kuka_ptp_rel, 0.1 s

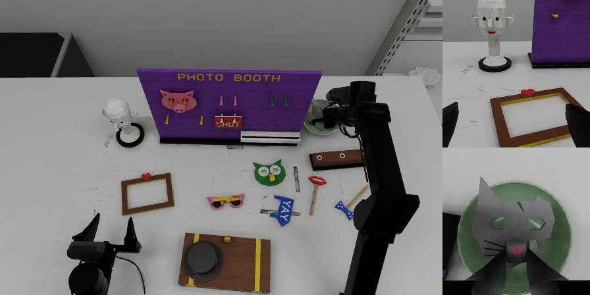R joints -4 135 130 -53 -8 -12, 580 -334 87, 57 10 -82, 17 -98 0, 17. L joints -1 1 0 -3 1 0, 241 299 99, 99 -4 -11, -4 -100 2, 88. Camera 5 0 908, 49 1 -87, 1 -100 -1

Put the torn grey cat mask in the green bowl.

R: PTP_REL {A1 -0.05, A2 -0.25, A3 -2.09, A4 1.89, A5 -0.03, A6 -0.03}
R: GRIP(0.0)
